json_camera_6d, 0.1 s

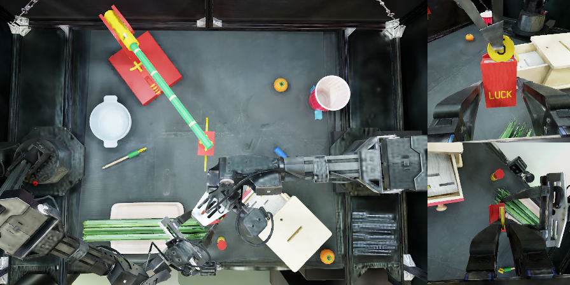R 8 170 793, -5 54 84, -71 57 -42, 3. L -16 195 846, 73 -59 34, 64 77 -3, 49. Camera 1005, 2 -6 -100
{"right": {"position": [0.008, 0.170, 0.793], "rotation": [0.707, 0.614, -0.351, -0.705, 0.574, -0.416], "gripper": 0.003}, "left": {"position": [-0.016, 0.195, 0.846], "rotation": [0.246, -0.238, -0.940, 0.640, 0.768, -0.027], "gripper": 0.049}}

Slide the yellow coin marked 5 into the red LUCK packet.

{"right": {"position": [0.008, 0.168, 0.787], "rotation": [0.705, 0.619, -0.347, -0.706, 0.568, -0.422], "gripper": 0.000}, "left": {"position": [-0.017, 0.199, 0.848], "rotation": [0.252, -0.244, -0.936, 0.637, 0.771, -0.029], "gripper": 0.006}}
